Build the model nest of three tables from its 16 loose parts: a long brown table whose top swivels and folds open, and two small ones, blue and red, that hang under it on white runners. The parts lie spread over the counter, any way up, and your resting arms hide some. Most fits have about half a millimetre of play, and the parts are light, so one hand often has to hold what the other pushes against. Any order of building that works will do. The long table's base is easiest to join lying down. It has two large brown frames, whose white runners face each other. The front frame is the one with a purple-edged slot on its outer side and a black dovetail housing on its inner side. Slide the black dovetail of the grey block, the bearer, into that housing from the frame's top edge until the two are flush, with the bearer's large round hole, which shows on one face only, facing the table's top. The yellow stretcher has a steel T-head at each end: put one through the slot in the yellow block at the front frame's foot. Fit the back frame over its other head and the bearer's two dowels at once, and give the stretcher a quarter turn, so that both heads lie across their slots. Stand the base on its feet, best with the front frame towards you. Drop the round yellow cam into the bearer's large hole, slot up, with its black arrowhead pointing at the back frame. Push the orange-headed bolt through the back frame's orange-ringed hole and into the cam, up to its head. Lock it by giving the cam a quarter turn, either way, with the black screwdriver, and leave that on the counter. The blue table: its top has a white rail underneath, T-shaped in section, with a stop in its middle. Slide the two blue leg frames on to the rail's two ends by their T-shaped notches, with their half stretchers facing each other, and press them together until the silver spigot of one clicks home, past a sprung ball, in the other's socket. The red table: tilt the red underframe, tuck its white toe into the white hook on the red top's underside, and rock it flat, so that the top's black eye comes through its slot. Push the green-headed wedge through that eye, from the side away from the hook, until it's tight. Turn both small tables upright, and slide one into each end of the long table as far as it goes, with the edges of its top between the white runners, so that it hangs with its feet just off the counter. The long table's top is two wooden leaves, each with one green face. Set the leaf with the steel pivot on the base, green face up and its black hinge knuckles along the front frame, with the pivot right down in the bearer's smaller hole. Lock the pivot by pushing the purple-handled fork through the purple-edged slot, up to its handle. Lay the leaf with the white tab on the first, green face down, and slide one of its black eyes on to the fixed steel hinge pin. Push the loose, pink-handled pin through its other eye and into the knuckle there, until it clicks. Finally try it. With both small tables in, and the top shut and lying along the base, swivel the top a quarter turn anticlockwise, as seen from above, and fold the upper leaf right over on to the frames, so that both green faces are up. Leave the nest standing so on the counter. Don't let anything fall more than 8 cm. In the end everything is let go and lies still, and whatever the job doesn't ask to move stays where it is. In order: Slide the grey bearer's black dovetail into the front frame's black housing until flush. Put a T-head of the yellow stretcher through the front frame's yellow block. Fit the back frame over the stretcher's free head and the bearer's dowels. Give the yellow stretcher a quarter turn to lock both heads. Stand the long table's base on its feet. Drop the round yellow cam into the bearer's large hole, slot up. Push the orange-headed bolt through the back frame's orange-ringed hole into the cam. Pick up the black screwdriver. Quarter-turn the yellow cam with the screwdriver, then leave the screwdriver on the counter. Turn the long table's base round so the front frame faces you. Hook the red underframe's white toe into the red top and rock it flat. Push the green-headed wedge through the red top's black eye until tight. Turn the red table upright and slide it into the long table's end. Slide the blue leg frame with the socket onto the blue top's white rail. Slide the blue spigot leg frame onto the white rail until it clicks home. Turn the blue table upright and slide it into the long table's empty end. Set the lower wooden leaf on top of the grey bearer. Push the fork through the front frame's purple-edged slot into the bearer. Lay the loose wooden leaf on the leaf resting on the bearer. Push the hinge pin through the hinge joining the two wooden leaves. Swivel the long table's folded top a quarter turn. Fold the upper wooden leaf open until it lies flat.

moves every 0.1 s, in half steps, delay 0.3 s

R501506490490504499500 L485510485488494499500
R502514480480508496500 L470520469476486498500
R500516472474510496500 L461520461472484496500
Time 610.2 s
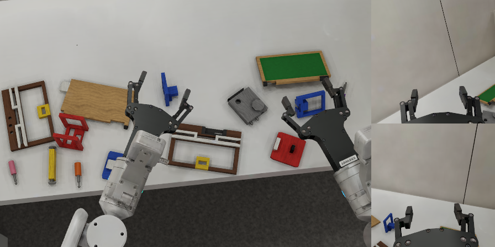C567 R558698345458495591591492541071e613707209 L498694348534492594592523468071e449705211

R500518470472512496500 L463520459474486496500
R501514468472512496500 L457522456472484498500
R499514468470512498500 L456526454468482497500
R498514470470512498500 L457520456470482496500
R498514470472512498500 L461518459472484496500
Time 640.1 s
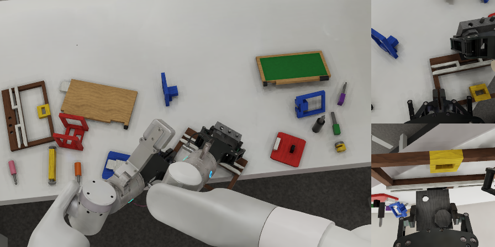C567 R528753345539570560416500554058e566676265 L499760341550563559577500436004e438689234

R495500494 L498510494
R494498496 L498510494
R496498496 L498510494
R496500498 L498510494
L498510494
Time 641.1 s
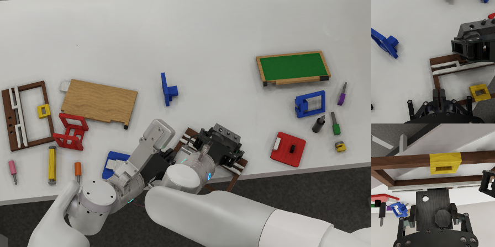C567 R527752344539570560416500554058e567677264 L499760341550563559577500436004e438689234

R500498498 L498510494
R498498498 L498510494
R496500500 L498510494
R496502500 L498510494
R498502500 L498510494
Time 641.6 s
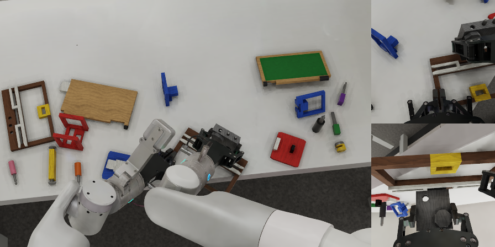C567 R527752343539570560416500554058e567677264 L499760341550563559577500436004e438689234

R498502498 L498510494
R498502498 L498510494
L498510494
R498500498 L498510494
R497500494 L498510494
R493500491 L498510494
R491500489 L498510494
R489500489 L498510494
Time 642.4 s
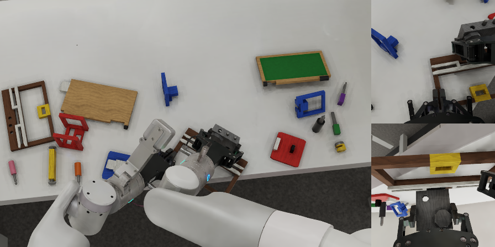C567 R527752343539569560416500554058e567678264 L499760341550563559577500436004e438689234

R487500489 L498510494
R485500489 L498510494
R500500500 L498510494
R500500500500500500490 L500510494
L500510494
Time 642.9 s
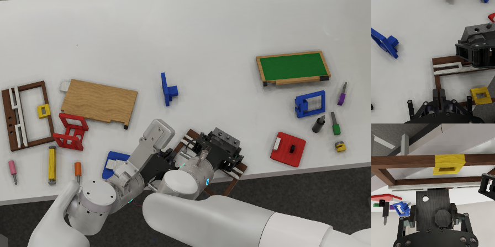C567 R527752341540569560417500555058e567678264 L499760341550563559577500436003e438689234

L500510494
R496500496500502500490 L500510494
R493500491500506500490 L500510494
R493498489500502504490 L500510494
R493498493 L498510494
R492498495 L500510494
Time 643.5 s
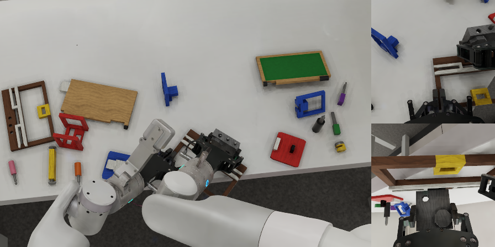C567 R527752341540569560417499556058e567676265 L499760341550563560577500436003e438689234

R492498497 L500510494
R492498497 L500510494
R492500497 L500510494
R492500499 L501510492
R492498499 L501510492
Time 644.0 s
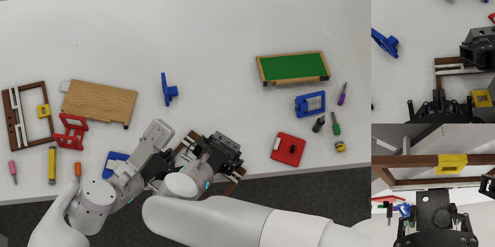C567 R527752340540570559418499557058e567675266 L499760341549563560577500436003e438689234

R492498497 L500510494
R492498497 L500510494
R492498499 L500510494
R492500499 L500510494
R492500499 L501510492
R492498499 L501510492
R492498499 L500510494
R492498499 L500510494
R492498499 L501510492
R496500502498504500490 L501510492
R500498504498506504490 L500510494
L500510494
L501510492
L501510492
L501510492
L501510492
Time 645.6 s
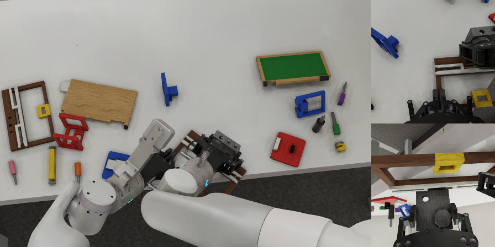C567 R527752340541571557420498559058e566675266 L499760341549563560577500436003e438689234

L501510492
L501510492
L501510492
R502500504 L501510492
R503500506 L501510492
R507498511500498500490 L501510492
R511498513500496500490 L501510492
R515488515500490500490 L501510492
R519478514500486498490 L501510492
R520476522498476498490e558466531 L501510492
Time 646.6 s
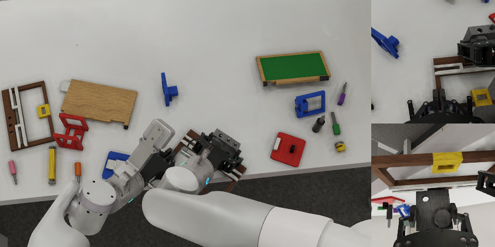C567 R527752341539571558419498558058e568674267 L499760341549563560577501436003e438689234

R518482528496468498490e564460531 L501508492
R523476536498466496490 L501508492
R521482532498468498490 L500508494
R522484528498468498490 L500510494
R522486528498468498490 L500510494
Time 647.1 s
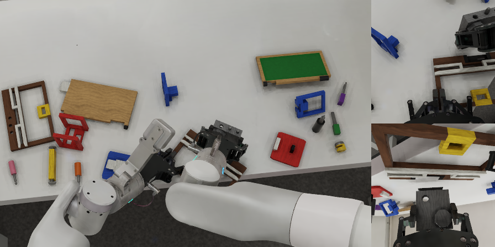C567 R527748345525573563408498539058e579669272 L499760341549563560577501436003e438689234

R522484530500468498490 L500508494
R522484530500468496490 L500508494
R522484530502466496490e546464506 L500508494
R522484530504468498490 L500508494
R522488522502484496490 L500508494
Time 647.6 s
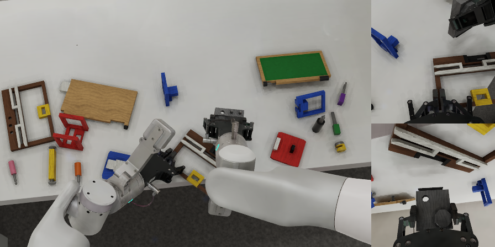C567 R528744352504574567400499507058e593663274 L499760341549563560577500436003e438689234

R521492518502486496490 L500508494
R513494517502478498490 L500508494
R520492520502482496490 L500508494
R517494513502492496490 L500508494
R515496513502492498490 L500508494
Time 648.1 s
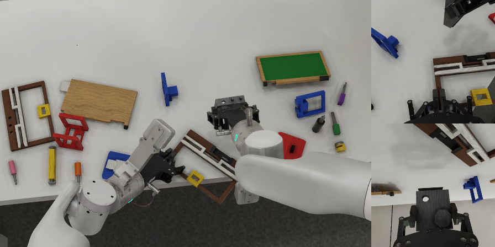C567 R529741357488573567401499483058e600657275 L499760341549563560577500436003e438689234

R513496513502486498490 L500508494
R519494518504486498490 L500508494
R519494518504486498490 L500508494
R519498514502492496490 L500508494
R517500509 L500508494
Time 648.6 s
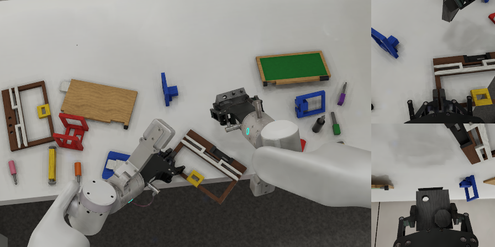C567 R530740359479572566405500469058e604654275 L499760341549563560577500436003e438689234

R510500505 L500508494
R510502503 L500508494
R510502503 L500508494
R508502503 L500508494
R506500502 L500508494
L500508494
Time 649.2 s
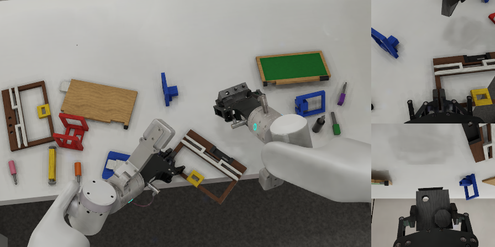C567 R531739361476571566407501464058e605653275 L499760341549563560577500436003e438689234

L500508494
L500508494
L500508494
L500504496
L500500500
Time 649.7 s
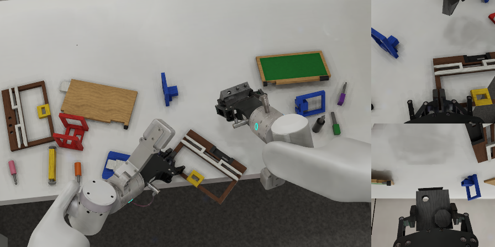C567 R532739361476571566407502464058e605653275 L499760341549563560577500436003e438689234

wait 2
L496490496
L495478494
L489462489
L485454487
L488474495515498491517
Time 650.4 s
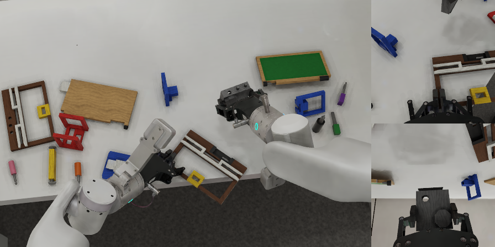C567 R532739361476571566407502464058e605653275 L499760339549565558576500436003e437688233

L498498506526496482517
L500518500522496482511
L502516502517496483500
L504508504515496487500
L504506504515496487500
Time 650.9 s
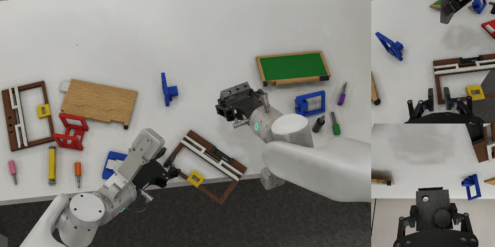C567 R532739361476571566407502464058e605653275 L497755338553554565577501436019e434689228

L503506506517498485500
L504508504515498487500
L502504504509498493500
L502496504
L500492506
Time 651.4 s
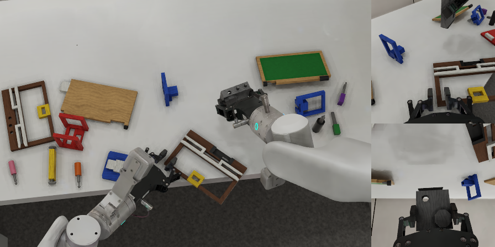C567 R532739361476571566407502464058e605653275 L498759338557538573578501438020e438694226

L502492504
L502490504
L502490504
L500494504
L498498502
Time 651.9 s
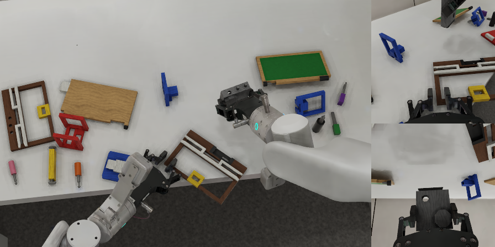C567 R532739361476571566407502464058e605653275 L498760338558535574579500438020e440695226

hold
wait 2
L509504511
L516508519
L518504520
L515504515
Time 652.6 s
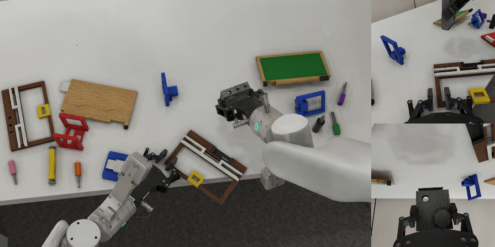C567 R532739361476571566407502464058e605653275 L498759338557534574579500439020e440695226

L511504513
L511502513
L511504511
L511504511500500500500
L509502509
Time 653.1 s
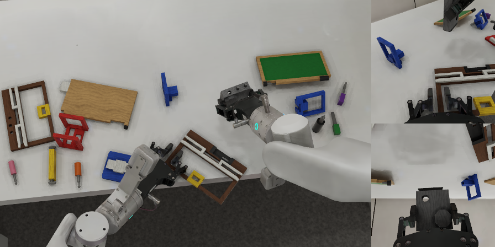C567 R532739361476571566407502464058e605653275 L501761343557534574579500439020e445696230

L509502507
L506500504500500500481
L504500500500500500481
L502500500500500500490
L502500500500500500493
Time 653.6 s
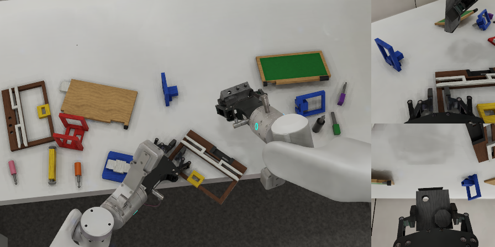C567 R532739361476571566407502464058e605653275 L503761345557534575580500439015e448696232

L502500500500502500493
L500500500500502500493
hold
hold
hold
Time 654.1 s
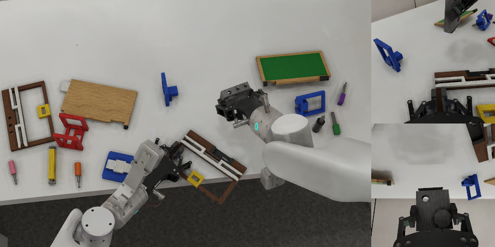C567 R532739361476571566407502464058e605653275 L503761345557534575579500439008e448696232

hold
L500484496498488502493
L500468494496478502493
L503476488496472500493
L501494490496466502493
L505502488496466500493
L507500491498466500493
